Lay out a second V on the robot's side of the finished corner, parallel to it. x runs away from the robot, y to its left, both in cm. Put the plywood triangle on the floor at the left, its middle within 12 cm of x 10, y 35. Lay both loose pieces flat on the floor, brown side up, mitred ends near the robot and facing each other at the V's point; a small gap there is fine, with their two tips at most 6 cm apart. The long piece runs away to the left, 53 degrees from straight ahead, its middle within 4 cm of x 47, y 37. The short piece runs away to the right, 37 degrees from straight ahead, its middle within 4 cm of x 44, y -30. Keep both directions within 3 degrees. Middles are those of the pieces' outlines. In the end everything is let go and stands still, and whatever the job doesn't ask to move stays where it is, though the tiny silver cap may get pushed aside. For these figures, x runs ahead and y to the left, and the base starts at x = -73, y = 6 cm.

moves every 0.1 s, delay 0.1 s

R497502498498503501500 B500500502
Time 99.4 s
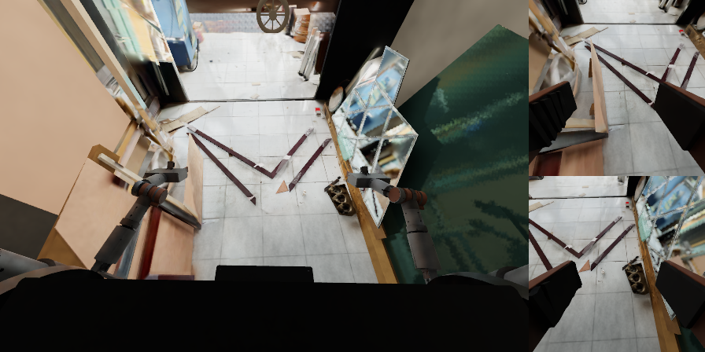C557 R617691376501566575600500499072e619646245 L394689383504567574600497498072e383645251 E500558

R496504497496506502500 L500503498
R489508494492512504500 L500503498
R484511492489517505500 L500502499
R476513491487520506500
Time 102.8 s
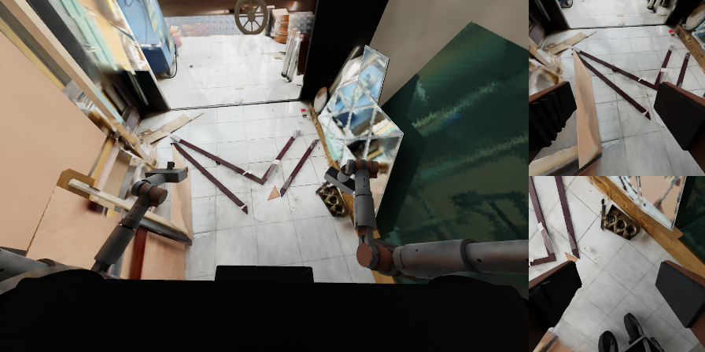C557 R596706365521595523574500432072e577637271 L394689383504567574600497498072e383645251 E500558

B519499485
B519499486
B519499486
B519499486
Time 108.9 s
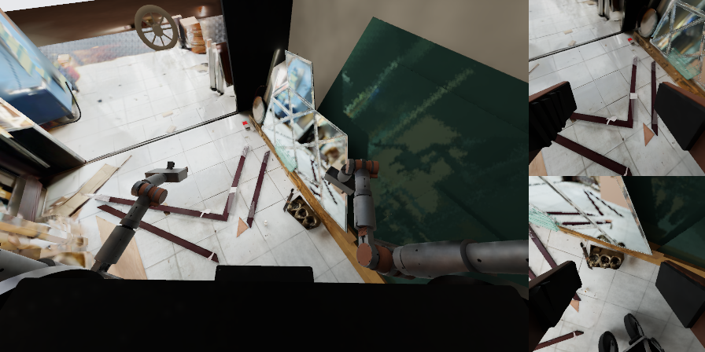C557 R596706365521595523573500432072e577637271 L394689383504567574600497498072e383645251 E500558

R500518500e500518500 L500518500e500518500
R500518500e500518500 L500518500e500518500
R500518500e500518500 L500518500e500518500
R500518500e500518500 L500518500e500518500
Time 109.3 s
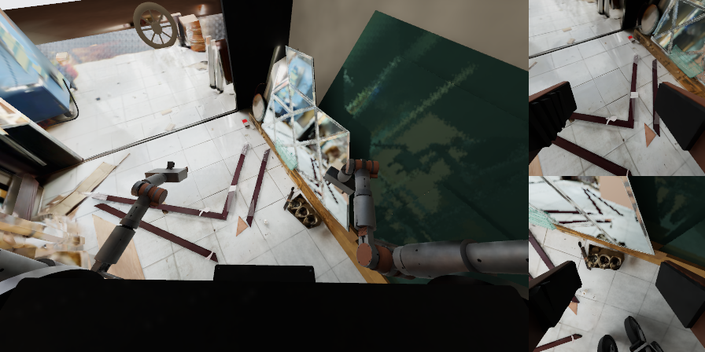C557 R596706365521595523573500432072e577637271 L394689383504567574600497498072e383645251 E500558

R500518500e500518500 L500518500e500518500
R500518500e500518500 L500518500e500518500
R500518500e500518500 L500518500e500518500
R500518500e500518500 L500519500e500518500
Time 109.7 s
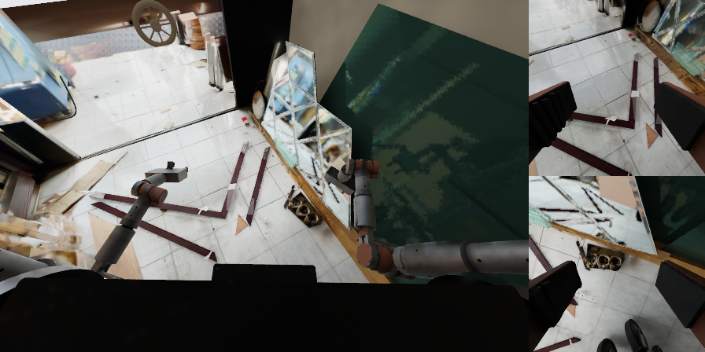C557 R596706365521595523573500432072e577637271 L394689383504567574600497498072e383645251 E500558

R500518500e500518500 L500519500e500518500
R500518500e500518500 L500518500e500518500
R500518500e500518500 L500518500e500518500
R500518500e500518500 L500518500e500518500
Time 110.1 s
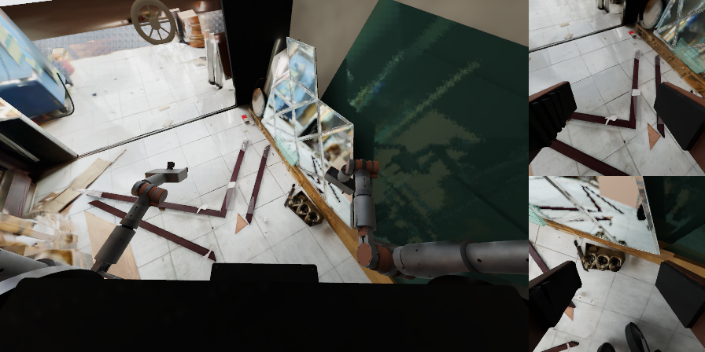C557 R596706365521595523573500432072e577637271 L394689383504567574600497498072e383645251 E500558

R500518500e500518500 L500518500e500518500
R500518500e500518500 L500518500e500518500
R500518500e500518500 L500518500e500518500
R500518500e500518500 L500518500e500518500
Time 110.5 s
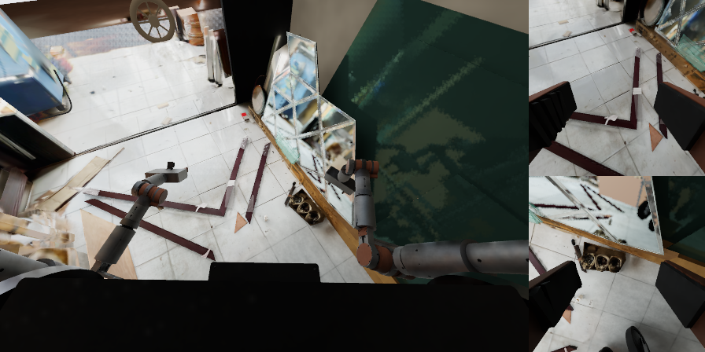C557 R596706365521595523573500432072e577637271 L394689383504567574600497498072e383645251 E500558

R500518500e500518500 L500518500e500518500
R500518500e500518500 L500518500e500518500
R500518500e500518500 L500518500e500518500
R500518500e500518500 L500518500e500518500
